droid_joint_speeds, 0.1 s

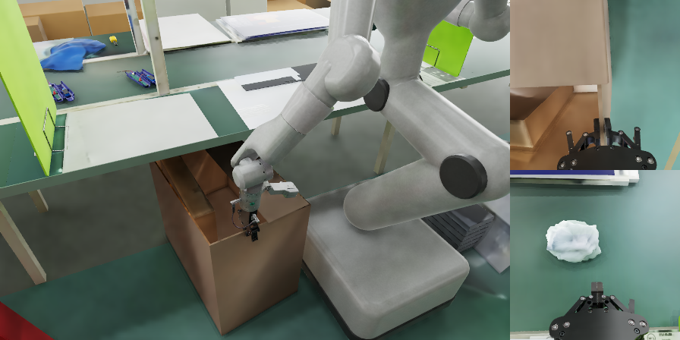R joints 10 35 -13 -93 51 48 -19, 539 -331 75, 71 -1 -71, -1 -100 0, 0. L joints 40 27 -25 -45 81 -36 -5, -75 529 -228, 17 -1 -99, -98 -7 -17, 7. Camera -718 807 553, 71 -33 -62, -42 -91 0

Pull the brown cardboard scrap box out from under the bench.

[0.00, 0.00, 0.00, 0.00, 0.00, 0.00, 0.00, 1.00, 0.03, -0.01, 0.00, 0.00, 0.02, 0.02, 0.02, 1.00]
